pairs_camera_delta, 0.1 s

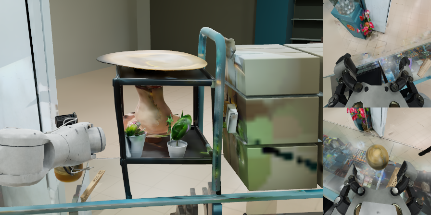R -308 162 1360, -38 25 89, 90 -13 42, 119. L -1196 -163 1362, 19 33 92, 97 6 -22, 120. Camera 622, -1 -96 -27

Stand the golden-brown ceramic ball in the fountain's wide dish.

R: position x=-10 y=+19 z=+25 rotation rx=-0.4 ry=-0.9 rz=-0.2 grip=+1
